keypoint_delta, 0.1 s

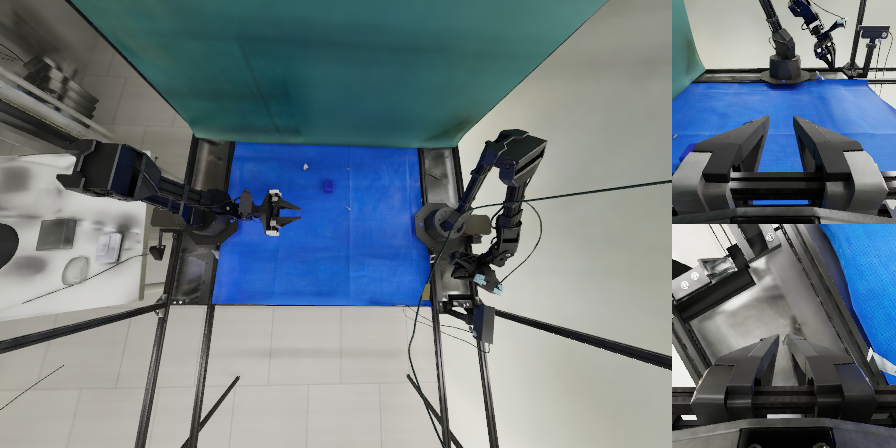R 498 730 -48, -23 86 -46, -88 2 48, 4. L -103 623 166, 100 -3 -1, -1 1 -100, 19. Camera 786, 5 98 20, 100 -5 0

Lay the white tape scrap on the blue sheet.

R457475496490501506502504507 L506503500500500504500500495
